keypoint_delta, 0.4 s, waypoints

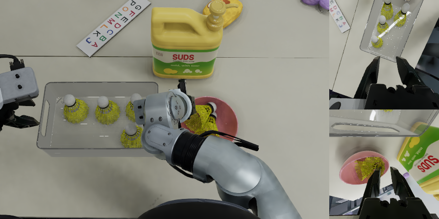R 50 659 283, 31 86 41, -12 -40 91, 21. L -253 592 236, 40 90 14, 32 0 -95, 36. Camera 742, 0 92 38, 100 0 0

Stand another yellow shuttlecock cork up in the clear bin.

R502511503501497506503503494 L501501499501500496497500505
